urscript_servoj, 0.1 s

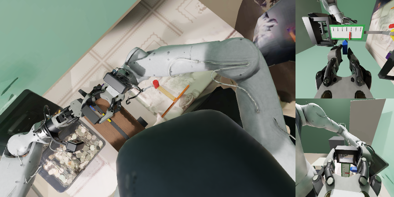R joints 13 -83 -39 -77 -28 -45 -67, 292 164 432, -51 82 27, 85 53 1, 65. L joints 86 -21 -68 -102 110 26 60, 339 192 355, 22 -97 12, 3 -12 -99, 14. Camera 190 20 1054, 15 -5 -99, -32 -95 0
servoj([0.2328, -1.4457, -0.6733, -1.3390, -0.4931, -0.7917, -1.1700]) # right
rq_move(117) # right
servoj([1.4965, -0.3655, -1.1809, -1.7792, 1.9262, 0.4495, 1.0458]) # left
rq_move(225) # left

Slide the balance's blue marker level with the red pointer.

rq_move(202) # right
servoj([1.4925, -0.3791, -1.1730, -1.7671, 1.9362, 0.4531, 1.0506]) # left
rq_move(255) # left
